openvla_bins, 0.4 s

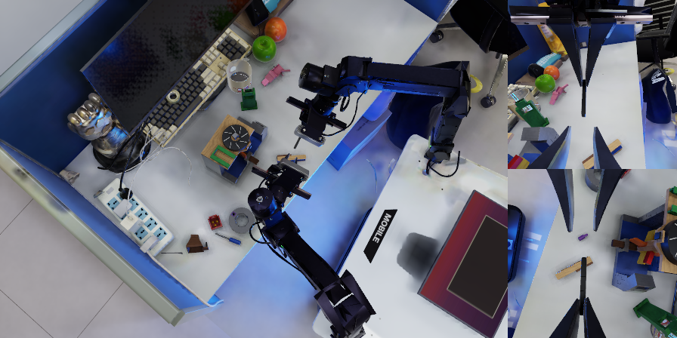R 134 -101 1210, -37 57 73, -89 -43 -12, 4. L 99 -26 1197, 36 -82 44, 88 45 12, 20. Camera 1332, 0 -27 -96

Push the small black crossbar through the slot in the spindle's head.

128 128 128 128 128 128 0 128 128 128 128 128 128 56
